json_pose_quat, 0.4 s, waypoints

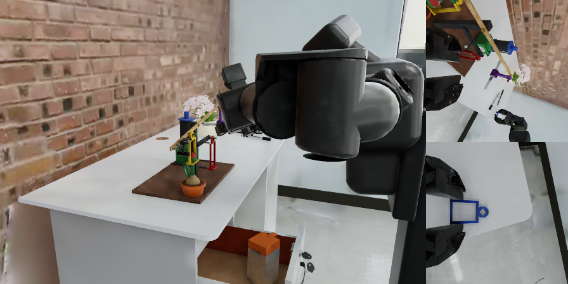R 349 -760 15, -10 -38 -92, -97 26 0, 43. L 349 30 194, 46 -80 -39, -79 -56 23, 23. Camera 55 958 423, 34 -90 -27, -94 -35 0
{"right": {"position": [0.349, -0.760, 0.015], "rotation": [0.156, 0.598, -0.777, 0.122], "gripper": 0.043}, "left": {"position": [0.349, 0.030, 0.194], "rotation": [0.335, 0.767, -0.325, 0.440], "gripper": 0.023}}

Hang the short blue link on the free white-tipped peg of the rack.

{"right": {"rotation": [0.158, 0.597, -0.777, 0.120], "gripper": 0.000}, "left": {"position": [0.330, 0.020, 0.189], "rotation": [0.393, 0.687, -0.440, 0.425], "gripper": 0.024}}
